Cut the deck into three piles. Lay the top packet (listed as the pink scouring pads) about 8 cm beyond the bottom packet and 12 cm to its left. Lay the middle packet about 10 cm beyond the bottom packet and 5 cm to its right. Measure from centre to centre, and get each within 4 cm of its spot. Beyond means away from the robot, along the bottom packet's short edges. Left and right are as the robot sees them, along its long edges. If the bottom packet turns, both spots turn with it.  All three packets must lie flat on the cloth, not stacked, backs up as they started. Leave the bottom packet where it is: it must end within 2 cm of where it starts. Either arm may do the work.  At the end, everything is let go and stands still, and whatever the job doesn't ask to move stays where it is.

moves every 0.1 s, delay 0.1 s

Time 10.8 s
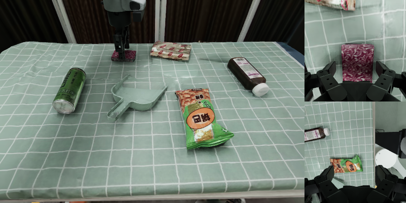C547 R558511301500600501497501400085e555428182 L471586393500600500493500400077e445462294

L499499497
L499500498
L500500499500500500467
L500500500500500500467
L500500500500500500470
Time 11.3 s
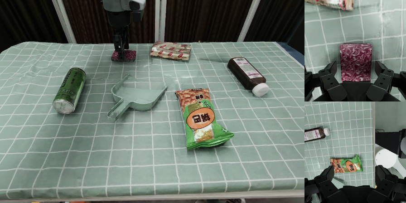C547 R558511301500600501497501400085e555428182 L470585392500600500493500400064e445461294

L500500500500500500480
L500500500500500500489
L500501500500500500489
L500501501500500500489
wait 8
L500495501
L500489501
L489481508
L478473514
L466476520
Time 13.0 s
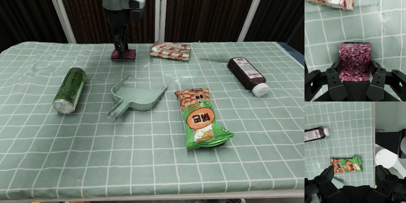C547 R558511301500600501497501400085e555428182 L469583393500600500493500400055e444461294

L459482525
L457489527
L459497527
L462502529
L471506527
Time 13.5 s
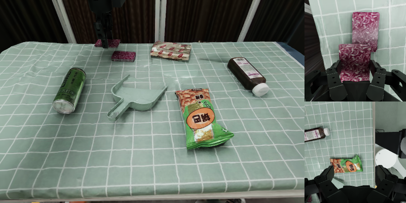C547 R558511301500600501497501400085e555428182 L451577400498600500493500400055e439461295

L477513525
L484517523
L488519520
L493516517
L496515515
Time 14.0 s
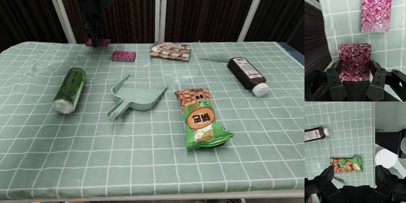C547 R558511301500600501497501400085e555428182 L442581405498600500493500400055e435466298

L499514512
L501513511
L501513509
L501512509
L501512509
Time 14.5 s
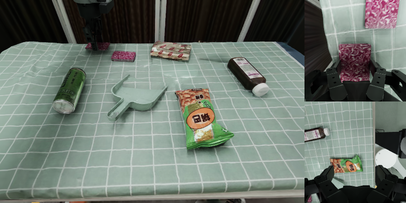C547 R558511301500600501497501400085e555428182 L441585406498600499493499400055e435470299

L502512509
L502510509
L502507509
L502505509
L502503509
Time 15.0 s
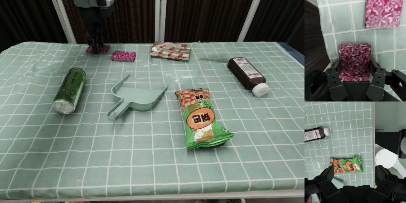C547 R558511301500600501497501400085e555428182 L441587407498600499492499400055e435472300

L502503508
L503502505
L503502502
L503501500
L503501499
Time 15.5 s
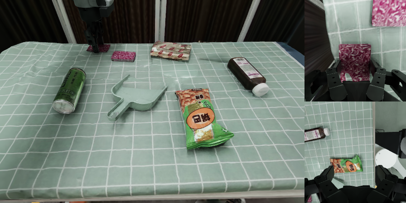C547 R558511301500600501497501400085e555428182 L441588409499600500493500400055e434474301

L503500498
L502500498
L501500498
L500500498
L500500498
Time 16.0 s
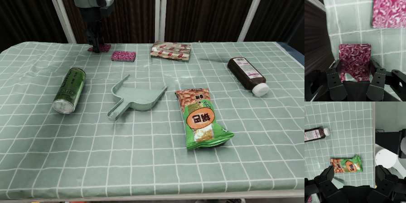C547 R558511301500600501497501400085e555428182 L442588409500600500493500400055e434475301

L500500498
L500500498
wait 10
L500500498500500500514
L500500499500500500511
L500500499500500500511
hold
L499498502
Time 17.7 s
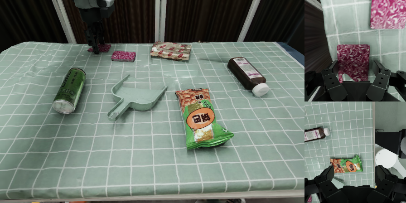C547 R558511301500600501497501400085e555428182 L442588408500600499493499400066e434474301

L499498502
L499498502
L500498502
L500498502
L500498502
L500498502
L500492501
L500487500
L508477495
L516468489
